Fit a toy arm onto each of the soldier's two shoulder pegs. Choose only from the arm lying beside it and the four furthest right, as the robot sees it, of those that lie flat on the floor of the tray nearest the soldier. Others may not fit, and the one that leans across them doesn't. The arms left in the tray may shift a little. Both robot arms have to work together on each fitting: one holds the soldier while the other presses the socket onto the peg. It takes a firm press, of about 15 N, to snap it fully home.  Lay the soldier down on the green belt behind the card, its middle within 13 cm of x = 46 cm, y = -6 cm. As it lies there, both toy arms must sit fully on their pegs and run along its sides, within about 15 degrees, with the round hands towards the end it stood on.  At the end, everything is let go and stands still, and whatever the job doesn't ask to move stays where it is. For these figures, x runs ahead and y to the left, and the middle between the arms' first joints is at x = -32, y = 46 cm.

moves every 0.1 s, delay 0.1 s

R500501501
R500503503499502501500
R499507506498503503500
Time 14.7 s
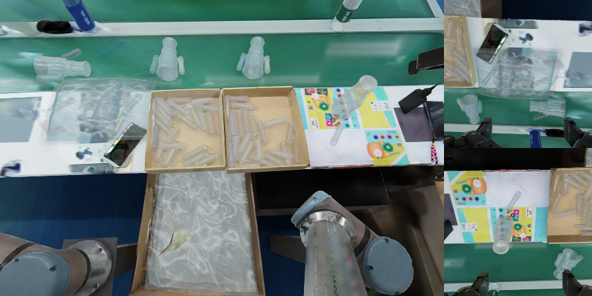C570 R606590325496589546400498496087 L385587315500587549400502495088

R498513510497506505500
R497519514496508507500
R495525518494511508500
R493530522493513509500
R491536525491516510500
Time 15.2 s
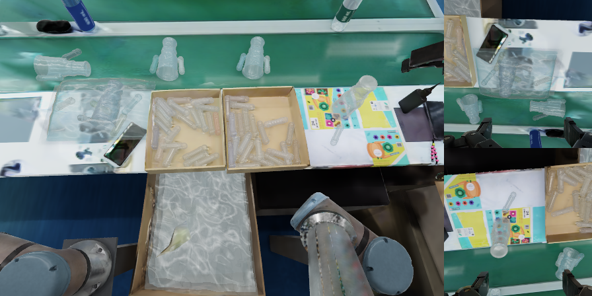C570 R606595329494590543400492504087 L385587315500587549400502495088

R488542528490518511500
R484547530489520512500
R479553531488521512500
R475558532487523511500
R470562531486524510500
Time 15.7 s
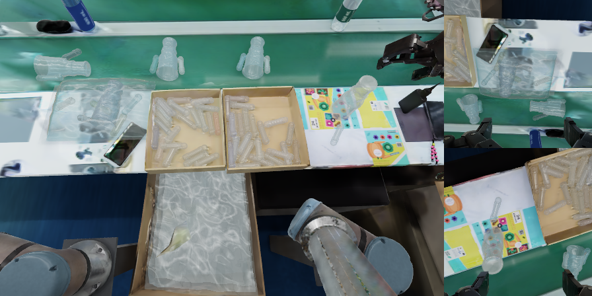C570 R601608337491594534405482525087 L385587315500587549400502495088

R466566530486525509500
R461569528485526508500
R457572525485527507500
R454574522485528505500
R452575518486528504500
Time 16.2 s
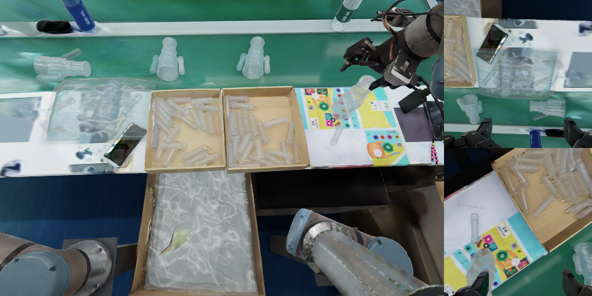C570 R590628346490597522417480552087 L385587315500587549400502495088

R450575514486527502500
R449574509487527501500
R448573505488526499500
R449570501488525498500
R451567497490523497500
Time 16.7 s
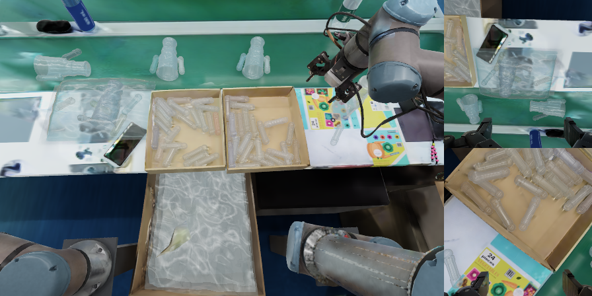C570 R575651350493599511436487575087 L385587315500587549400502495088

R454563494491522497500
R458559492492520497500
R462553491493518496500
R466546491494516496500
R472539491495513497500
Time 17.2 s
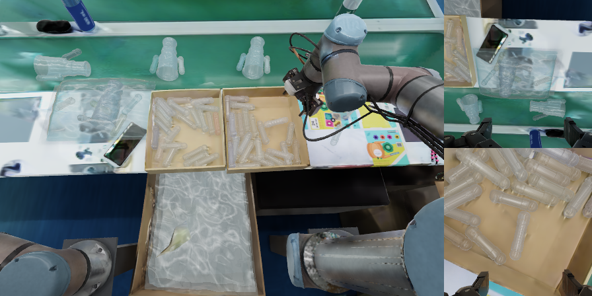C570 R563668348498600503453497588087 L385587315500587549400502495088

R477531492497511497500
R484523493498508498500
R490515495499505499500
R494509497
R497505499
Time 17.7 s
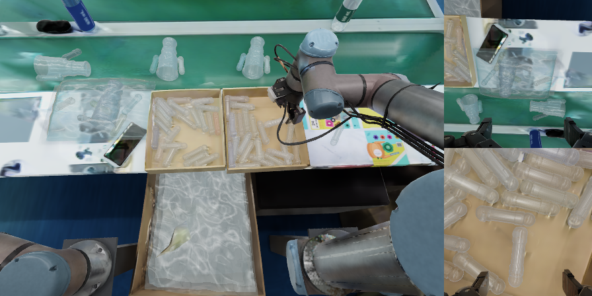C570 R557676346500600500461500592087 L385587315500587549400502495088

R498502499
hold
hold
hold
hold
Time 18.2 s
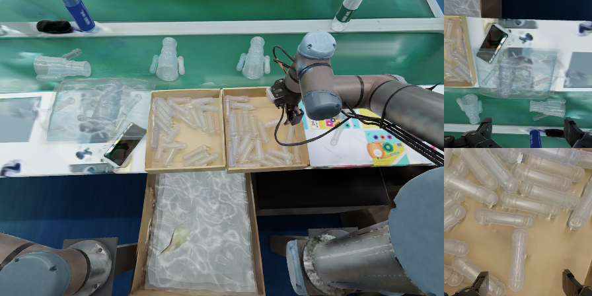C570 R557676346500600500462500592087 L385587315500587549400502495088

hold
R503500497499506500460 L504500505500499499460
R506500494499512499460 L508500509501499498460
R508500492499515499460 L510500512501499497460
R508500494500513499490 L512500515502498497490
R506500496500509500467 L514500517502498496470
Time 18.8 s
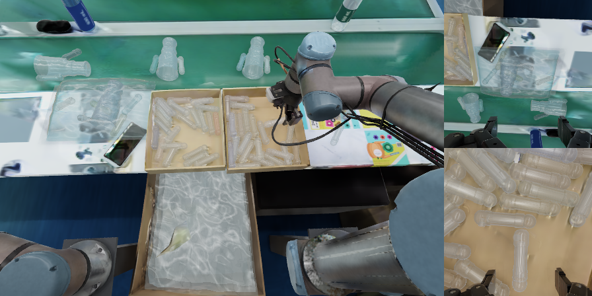C570 R558677344501600499470501595057 L386587317501587549400504494060

R504501498500505500482 L513500516502498497486
R503504500500503500493 L514500517502498496500
R502507500500502500493 L514501517502498496500
R501508500 L514501516501498496500
R501511500 L514501516501498497500
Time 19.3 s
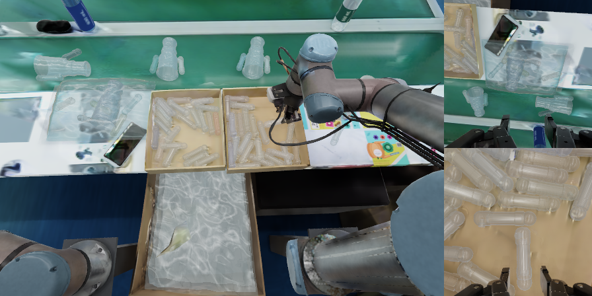C570 R558678344501600499474501597040 L390587322503586551401508492046

R501511500 L513501515501498497500
R501512500 L513501514501498497500
R501511500 L511500513501499497500
R501510500 L510499511501499497500
R501509500 L510499510501499497500
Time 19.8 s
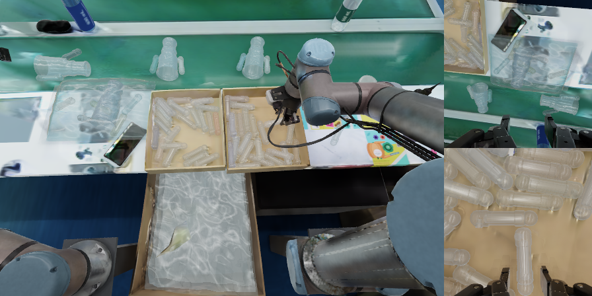C570 R558681344501600499475501597040 L394588326505585552401511490046

R501509501 L509499509
R501508501 L509499509
R501507501 L508499508501499498500
R501506500 L507499508
R501505500 L506499506
